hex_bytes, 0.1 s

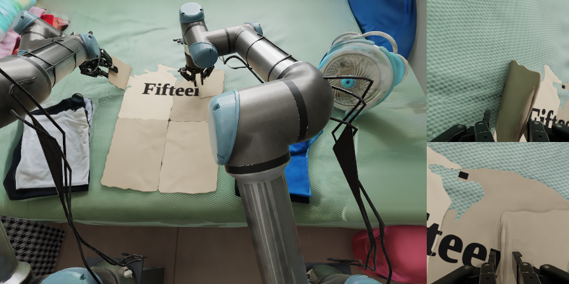R -71 768 661, 0 100 0, 97 0 26, 25. L -425 737 687, 51 85 13, 82 -53 21, 41. Camera 814, -1 89 45, 100 1 0

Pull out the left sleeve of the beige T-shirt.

800800800800800800B597FE7FB8027F77FB805971
